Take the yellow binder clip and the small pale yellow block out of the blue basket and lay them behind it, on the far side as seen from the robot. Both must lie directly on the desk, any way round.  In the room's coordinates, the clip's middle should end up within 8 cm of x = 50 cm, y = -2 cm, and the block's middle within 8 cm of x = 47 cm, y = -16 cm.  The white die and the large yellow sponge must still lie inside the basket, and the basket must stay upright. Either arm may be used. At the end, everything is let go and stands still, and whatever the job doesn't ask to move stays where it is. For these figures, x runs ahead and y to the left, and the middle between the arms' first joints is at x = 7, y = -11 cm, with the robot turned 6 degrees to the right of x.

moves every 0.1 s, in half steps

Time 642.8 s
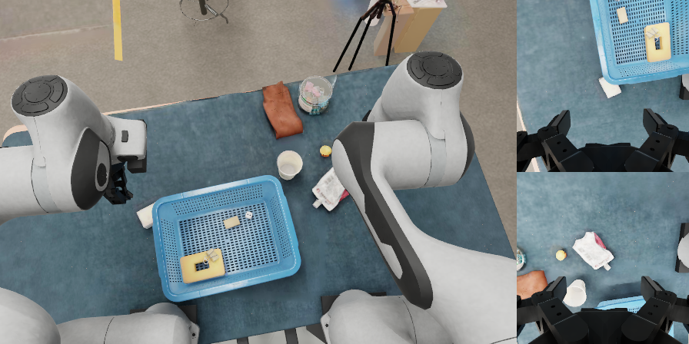C572 R560689316501600498506498400085e566604198 L433689308501600500508500400085e441603190

R479508491500498500469
R459514481500496500469
R419536464500488500473
R385556447500484502482
R367576434502478502490
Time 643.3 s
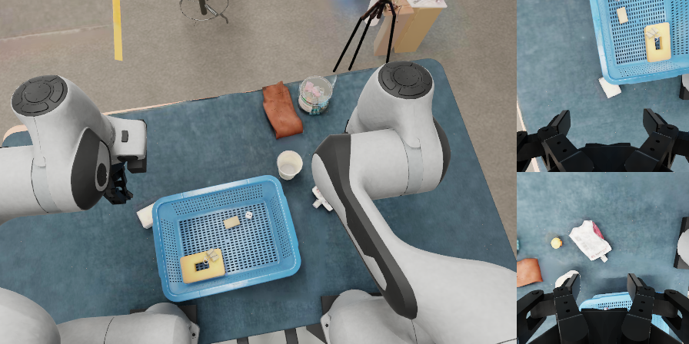C572 R549693312502600498514497401055e567604198 L433689308501600500508500400085e441603190

R364588429502476502500
R370596428502474502500
R376600431502472502500
R379604433502470502500
R379606437500468502500
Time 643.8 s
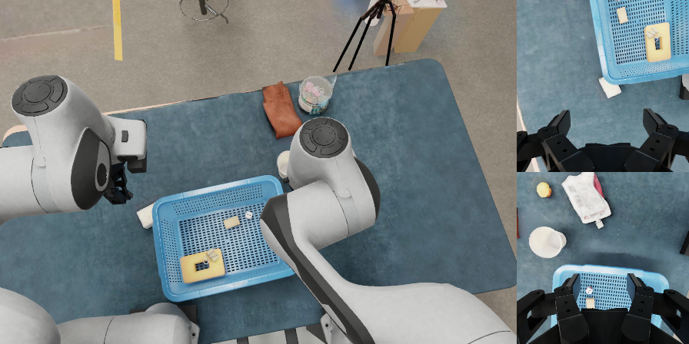C572 R526707302501600500532500405054e571604198 L433689308501600500508500400085e441603190

R377610437498468502500
R374612439496468501500
R372614438496468501500
R370616438494470501500
R369614436494472501500
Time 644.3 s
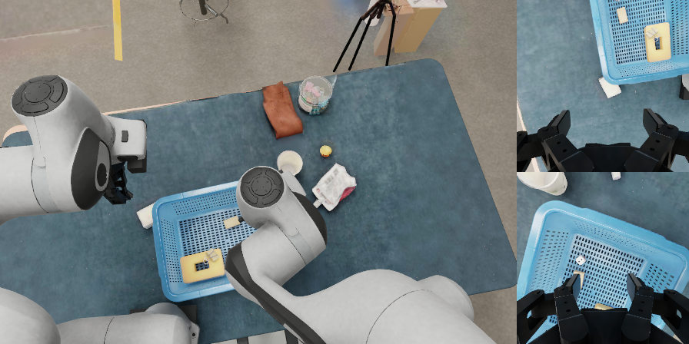C572 R501727290501600503555502417054e565599214 L433689308501600500508500400085e441603190

R363608435492476501500
R360598436492480501500
R360588440492484501500
R383572450492490499500
R403558462492496501500
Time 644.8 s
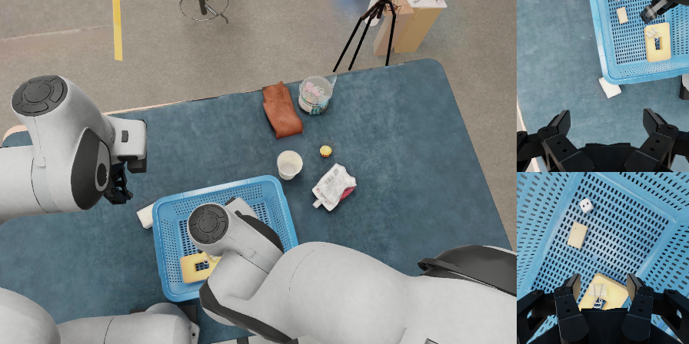C572 R479741279500600503566502425054e550597234 L433689308501600500508500400085e441603190

R439540478492500501500
R465526490494502499500
R484518497
R492512501
R496510501
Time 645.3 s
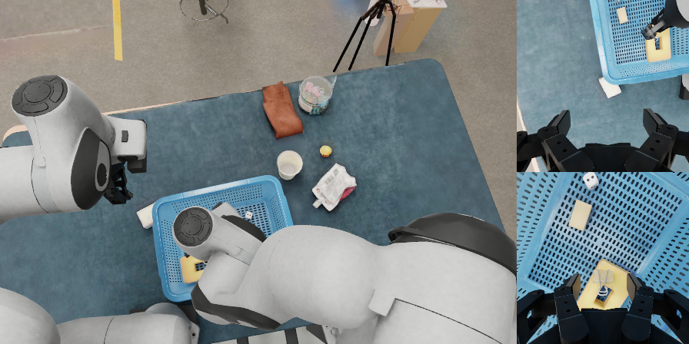C572 R473744277500600500566500425054e546598242 L433689308501600500508500400085e441603190

R498508502
R498508502
R498506500
R498504500
hold
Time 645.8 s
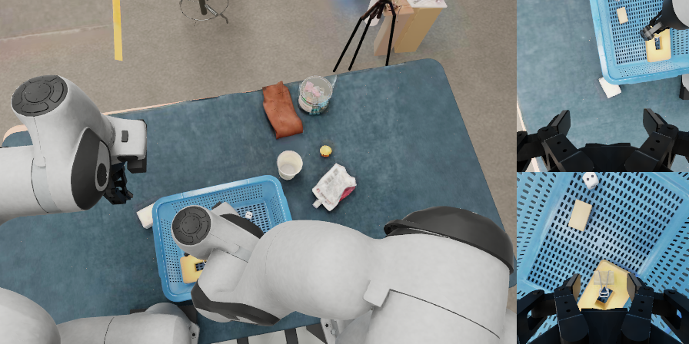C572 R473745277500600500566499425054e545599243 L433689308501600500508500400085e441603190

hold
hold
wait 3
R489518490
R477536478500502500500
R476554476
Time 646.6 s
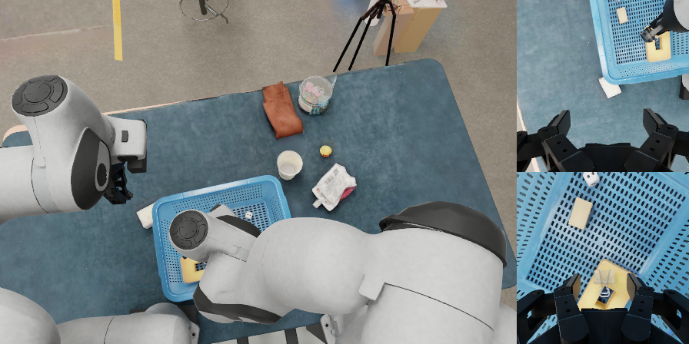C572 R472747276501600501566500425054e543600246 L433689308501600500508500400085e441603190

R477564478
R485556483
R489544492
R490530496
R490518498
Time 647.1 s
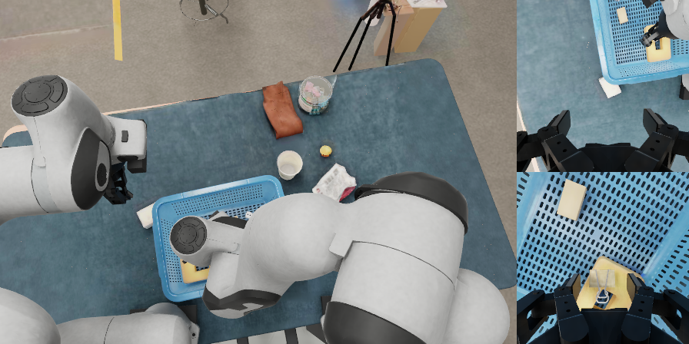C572 R471754274501600499565499424054e539603255 L433689308501600500508500400085e441603190

R490510496
R492506497
R494504497
R496504497
R496504497
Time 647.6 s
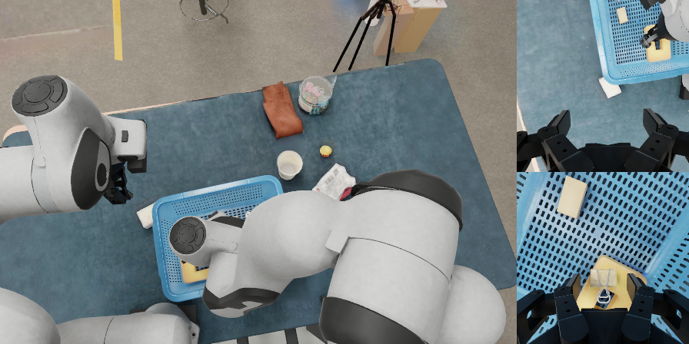C572 R470755274501600499565499424054e538604256 L433689308501600500508500400085e441603190

R496504497
R498502498500500500460
R498500500500500500460
R500500502500500500460
R500500502500502500460
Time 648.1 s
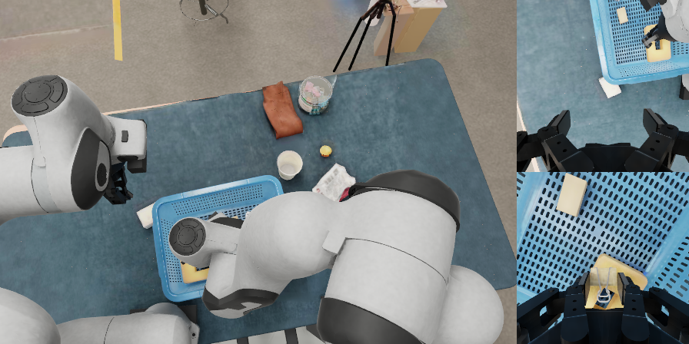C572 R470756274501600499565499424033e537604255 L433689308501600500508500400085e441603190

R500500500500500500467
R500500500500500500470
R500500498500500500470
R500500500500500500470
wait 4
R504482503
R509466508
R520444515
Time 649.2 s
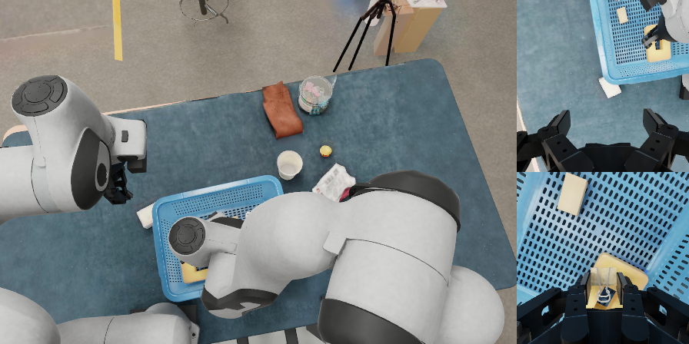C572 R469755274500600499564499423030e537604255 L433689308501600500508500400085e441603190

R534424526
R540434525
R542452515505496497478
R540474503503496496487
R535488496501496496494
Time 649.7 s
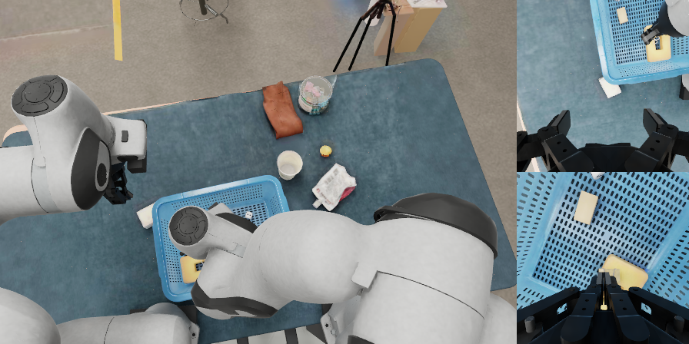C572 R470746277498600500564501423001e543600247 L433689308501600500508500400085e441603190

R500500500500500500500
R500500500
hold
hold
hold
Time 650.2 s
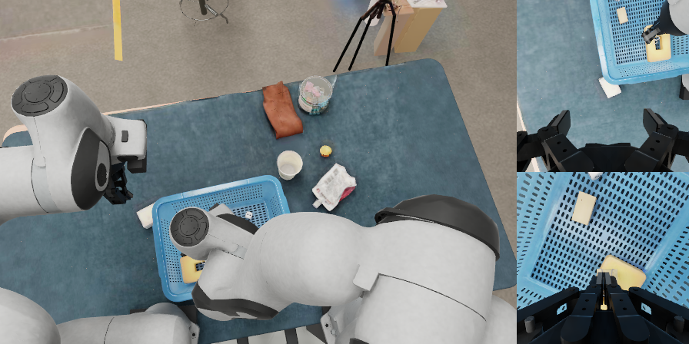C572 R470746277498600500564501423001e543600247 L433689308501600500508500400085e441603190

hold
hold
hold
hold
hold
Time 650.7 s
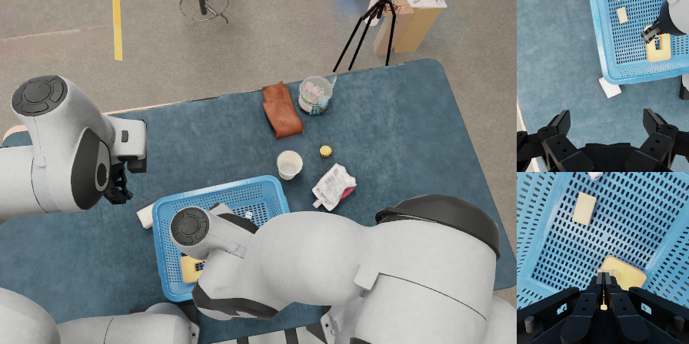C572 R470746277498600500564501423001e543600247 L433689308501600500508500400085e441603190

hold
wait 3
R498500500500500500540
R498500500500500500540
R498500500500500500540
R500500500500500500540
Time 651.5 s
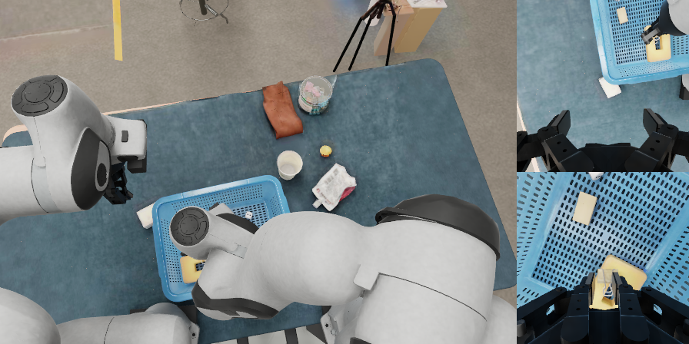C572 R470746277498600500564501423021e543600247 L433689308501600500508500400085e441603190

R500502500500500500533
R500502500500500500525
R500502500500500500516
R500502500500500500508
hold
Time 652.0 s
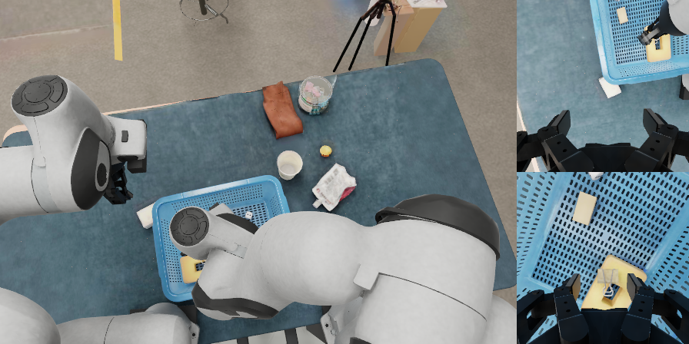C572 R470746277498600500564501423054e543600247 L433689308501600500508500400085e441603190

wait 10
R494516489500504498500
R487534478499508496500
R486546475499506496500
R485554477496504497500
R488544484
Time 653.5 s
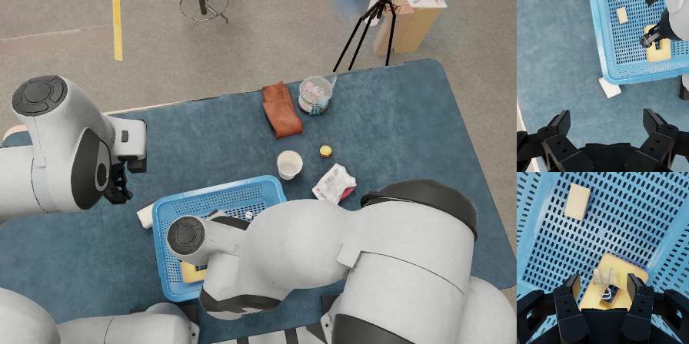C572 R469751275500600501562501421054e540602252 L433689308501600500508500400085e441603190

R491534490
R493520495
R492510497
R492504497
R495500495
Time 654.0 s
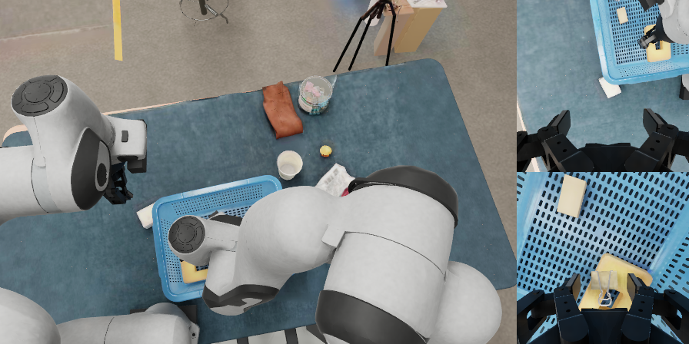C572 R469756275500600499561500421054e537604257 L433689308501600500508500400085e441603190

R495500495
R495498495
R497498495
R497498495
hold
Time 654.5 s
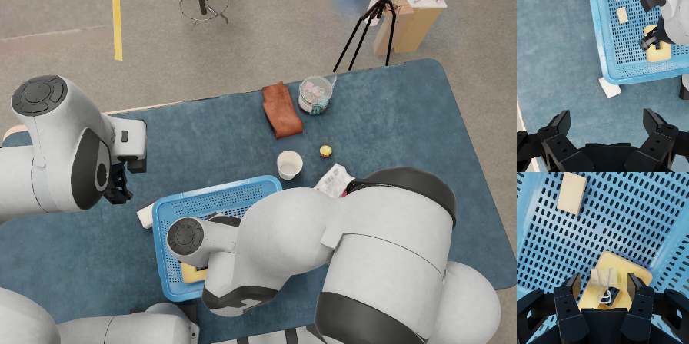C572 R468756274500600500561500421054e537604257 L433689308501600500508500400085e441603190

hold
hold
R502500502500502500460
R502500502500500500460
R502490500500500500460
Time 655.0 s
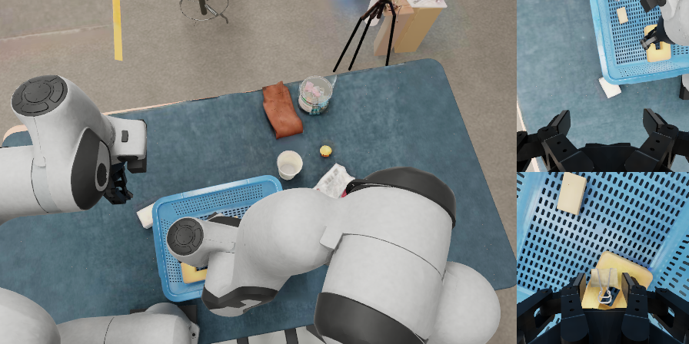C572 R468756274500600500561500421038e537604256 L433689308501600500508500400085e441603190

R500480500500500500460
R506466503500500500467
R513452508500500500470
R530442517500498498470
R546436526501496496470
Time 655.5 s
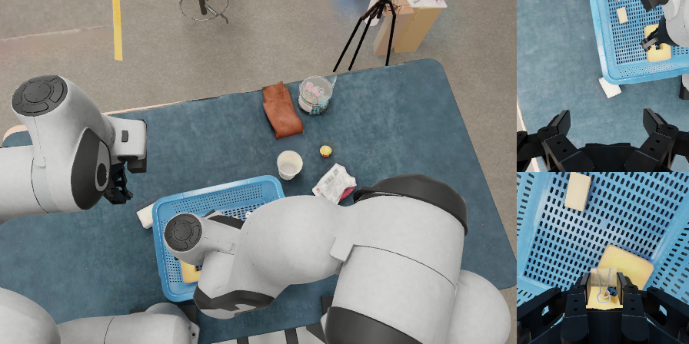C572 R466751275498600499559500419030e539603253 L433689308501600500508500400085e441603190

R547452520501496494490
R545468511503496494490
R536484502501496494490
R531494495499496494490
R527498494499496496490
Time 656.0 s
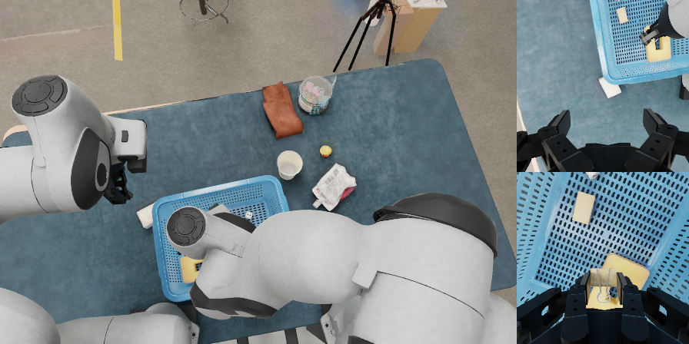C572 R469746277498600500559501420030e543600247 L433689308501600500508500400085e441603190

R525498496499496496490
R522496500
R514494500
R508496501
hold
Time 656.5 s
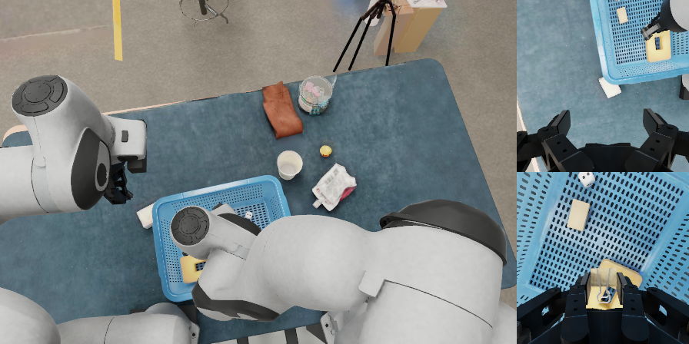C572 R472746277500600500561500420030e544599245 L433689308501600500508500400085e441603190

hold
hold
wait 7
R496480513
R495458528
R490432573
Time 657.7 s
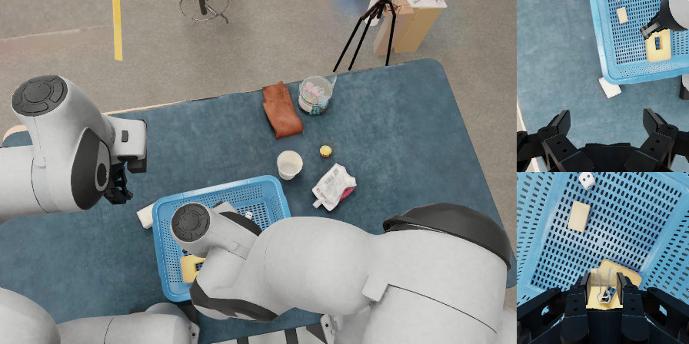C572 R472745278500600499560499420030e545599244 L433689308501600500508500400085e441603190

R487410615
R483410651
R482420669
R481444675
R481468679
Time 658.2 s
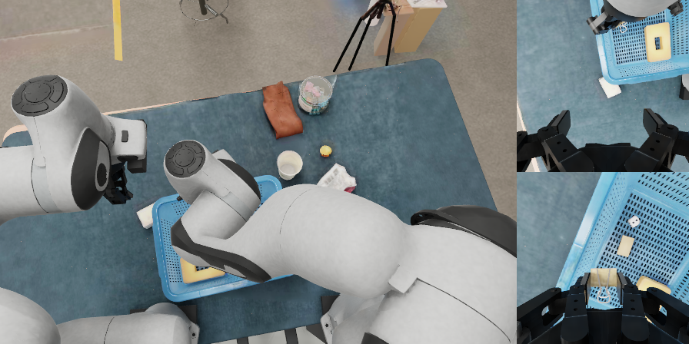C572 R471728306499600501560501420030e547599247 L433689308501600500508500400085e441603190

R477510679
R472544680
R473596654496496497490
R473638629496496497490
R474664587
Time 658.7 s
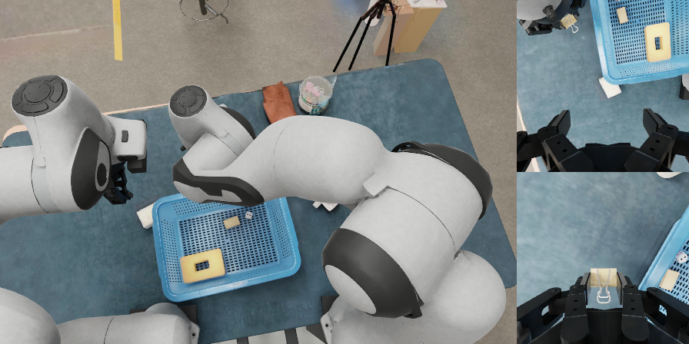C572 R470737333500600500560500420030e543607268 L433689308501600500508500400085e441603190

R470672558
R470640534
R470604521
R470562519506502499490
R474532520508502499490
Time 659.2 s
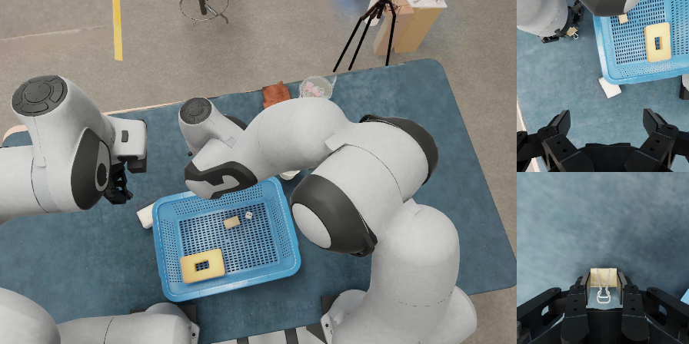C572 R469760337500600496562497421030e537619284 L433689308501600500508500400085e441603190

R478514521508502499490
R483510519508502499490
R485508518508502499490
R487510516508502499490
R488510514508502499490
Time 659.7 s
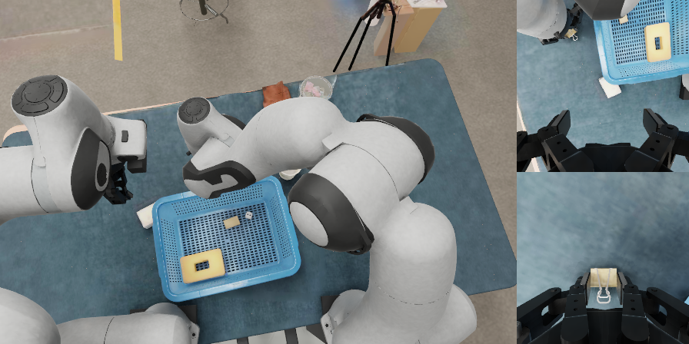C572 R468760337500600496562497421030e536620284 L433689308501600500508500400085e441603190

R488510514508502499490
R488510510506502499490
R491508507
R493504505502502500519
R497500504502502502519
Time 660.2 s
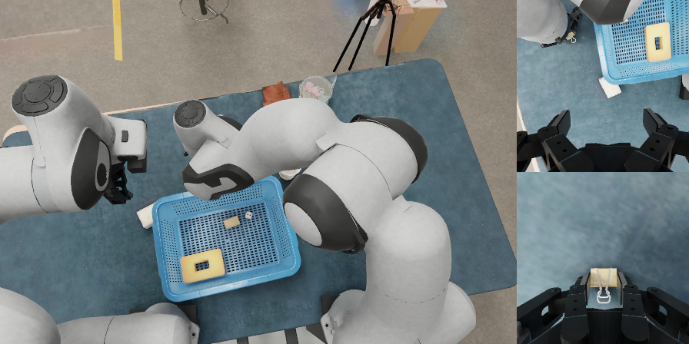C572 R467761339500600500561499421033e535622285 L433689308501600500508500400085e441603190

R502502502500500500519
R504500501500500500512
hold
hold
hold
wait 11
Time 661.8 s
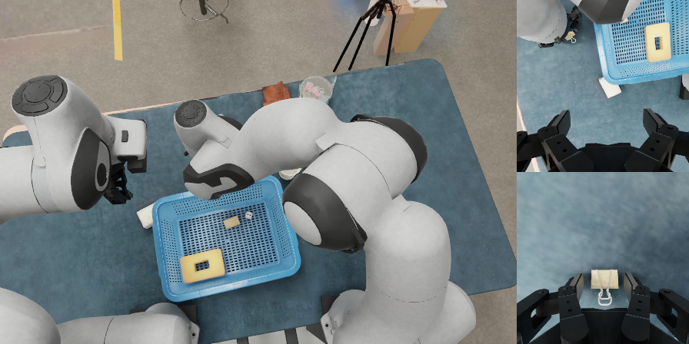C572 R467761339500600500561500421048e535621285 L433689308501600500508500400085e441603190

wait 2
R501500496
R501500496
R503500496
hold
R503502496
R503478496
R503454496
R508410487
R514372476
R524348451498506498500
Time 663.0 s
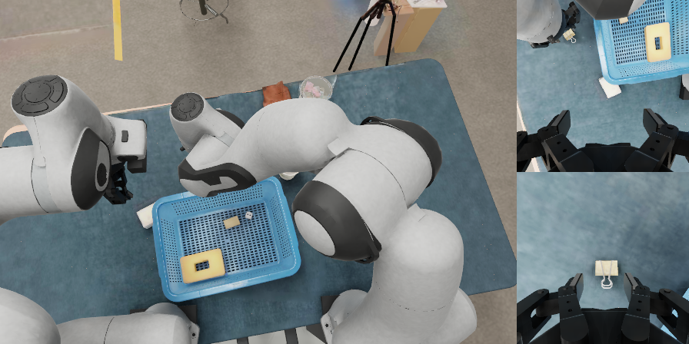C572 R466750339499600501560501420048e538616279 L433689308501600500508500400085e441603190

R533340433498510498500
R547358400500516498500
R559378376500518500500
R571426354500522500500
R579464341502526498500
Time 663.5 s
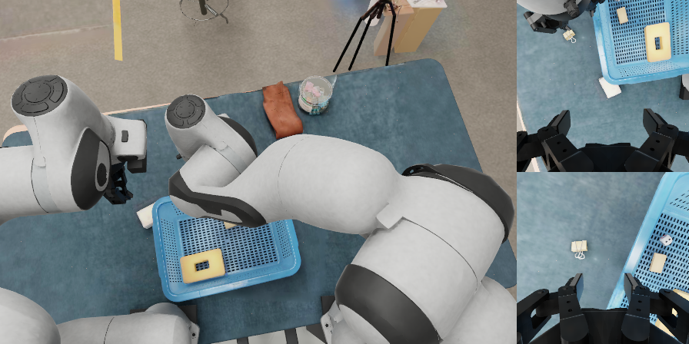C572 R471728322499600501552501414048e546602256 L433689308501600500508500400085e441603190

R576518346502528498500
R568558359506530501500
R548594390506526503500
R534614418503524505500
R516604452501516504500
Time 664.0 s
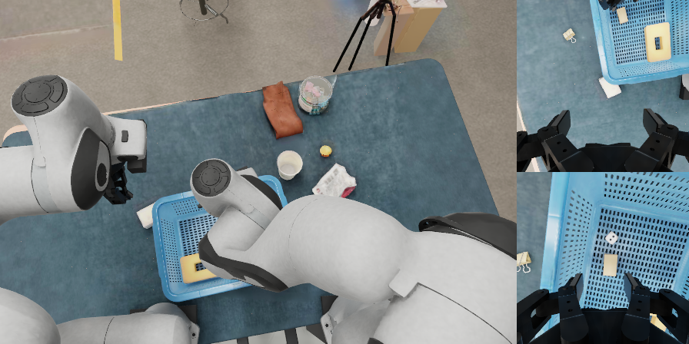C572 R483740299501600504539504408048e549598244 L433689308501600500508500400085e441603190

R500592478499510506500
R487562494497506506500
R483538503497506506500
R483520507499504504500
R480508509
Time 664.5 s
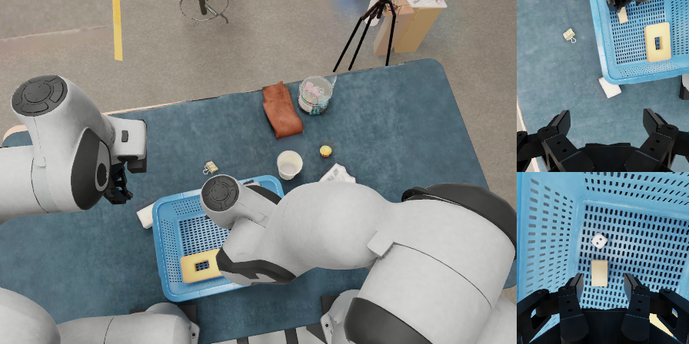C572 R485749296501600504536504407048e546600252 L433689308501600500508500400085e441603190

R480504509
R480502509
R483504505
R488506502
R492506501
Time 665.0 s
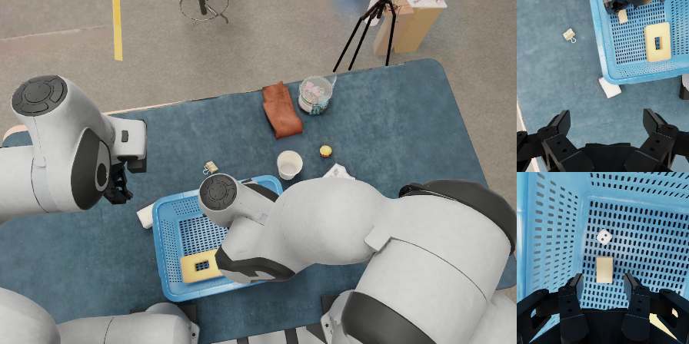C572 R483749297499600505535505407048e546600253 L433689308501600500508500400085e441603190

R496504499
hold
hold
hold
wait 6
R502520500500502500495
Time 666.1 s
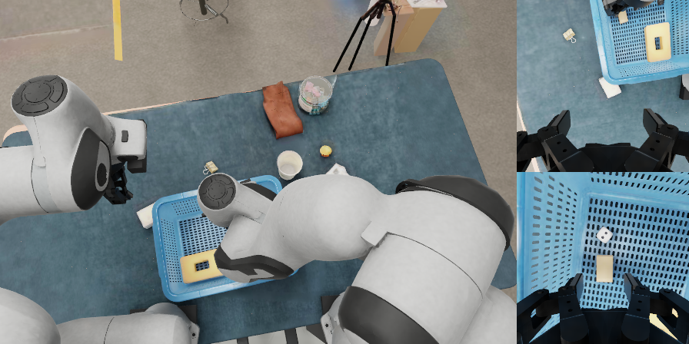C572 R482750297499600504535504407047e545601255 L433689308501600500508500400085e441603190

R502544500500502500495
R500560498
R499568496
R495558495494502501500
R492544499
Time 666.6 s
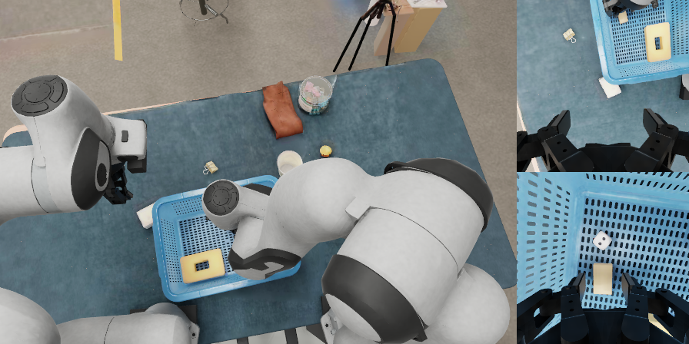C572 R484757297500600505535505406043e542604261 L433689308501600500508500400085e441603190

R490528500
R489518502
R491512503
R494508501
R494508501
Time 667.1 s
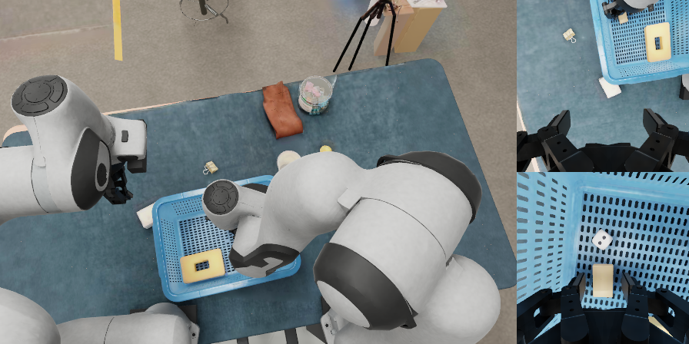C572 R483760297499600504535504406043e541606264 L433689308501600500508500400085e441603190

R494508501
R494508501
R496508501
R496506499500502500460
R498504500500502500460
R498500500500500500460
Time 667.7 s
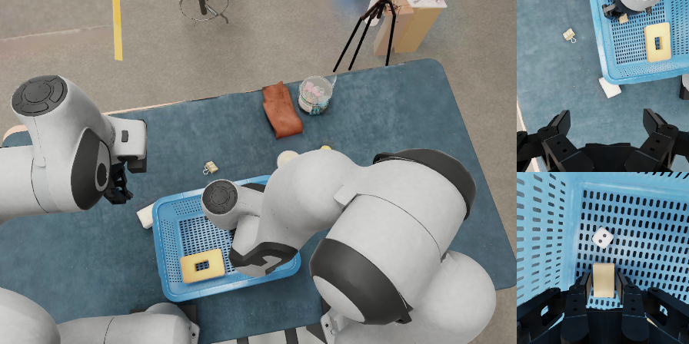C572 R482761297499600504534504406026e540606265 L433689308501600500508500400085e441603190

R500498500500500500469
R500498500500500500478
R502498500500500500482
R502498500500500500482
R502498500500500500482
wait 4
R502482500
R502464498
R502442498
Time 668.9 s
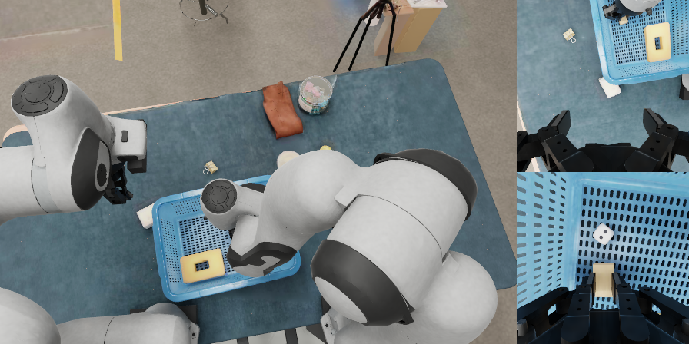C572 R481759297498600503533504406018e540606264 L433689308501600500508500400085e441603190

R509424497
R519436497
R525456494503496494490
R530478491501496494490
R530492491499498494490
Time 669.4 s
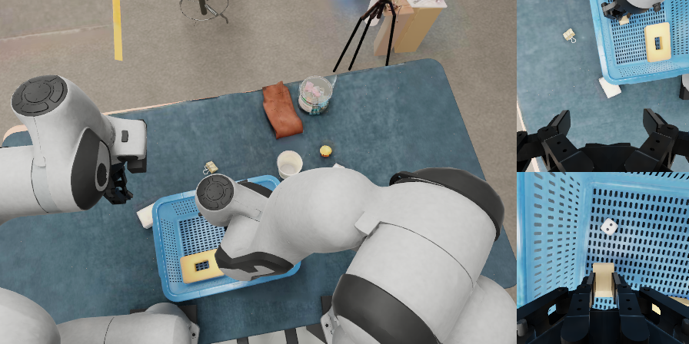C572 R479751298497600505533506406018e544602257 L433689308501600500508500400085e441603190

R526498490497498495490
R524498492497498495490
R517496495
R511494498
R504494499
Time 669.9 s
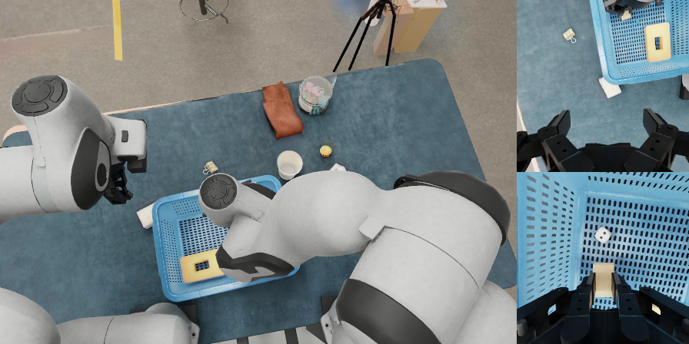C572 R482751297499600503534504406018e545601256 L433689308501600500508500400085e441603190

R502496500
hold
hold
hold
hold
R501478506
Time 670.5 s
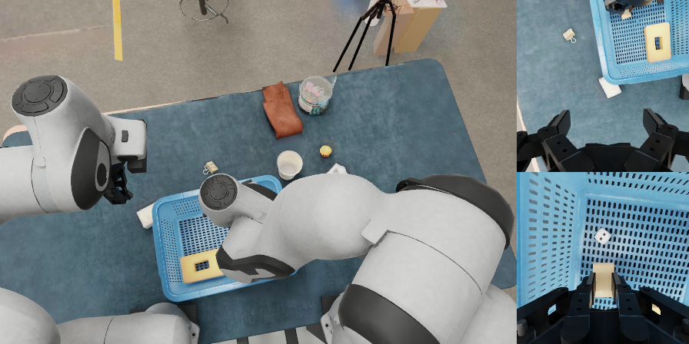C572 R483750297499600504534504406018e546601253 L433689308501600500508500400085e441603190

R502454514
R511412544500486500490
R519378572502474498490
R526364602504454499490
R529362620502438498490
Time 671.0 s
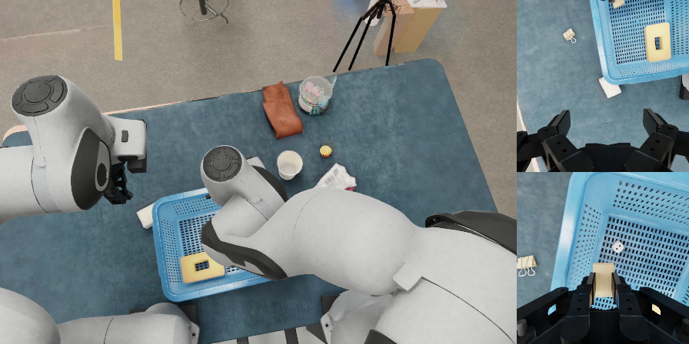C572 R486735307499600502548502412018e550598244 L433689308501600500508500400085e441603190

R536396638500428498490
R538430648498422498490
R535508642494422497490
R530574635492424497490
R519640606493440495490
